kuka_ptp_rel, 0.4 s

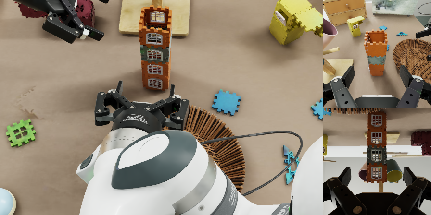R joints 7 6 53 -130 -90 120 -55, 444 45 168, 91 -7 -40, 7 100 0, 87. L joints 20 13 -31 -112 -57 114 115, 574 127 193, -4 -85 -52, -100 5 0, 87. Camera -7 2 867, 50 2 -86, 4 -100 0

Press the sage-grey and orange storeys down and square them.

R: PTP_REL {A1 0.03, A2 -0.16, A3 0.04, A4 -0.09, A5 0.01, A6 -0.03, A7 0.02}
R: GRIP(87.6)
L: PTP_REL {A1 0.60, A2 1.77, A3 -0.22, A4 -0.58, A5 -1.81, A6 -0.16, A7 2.55}
L: GRIP(87.6)
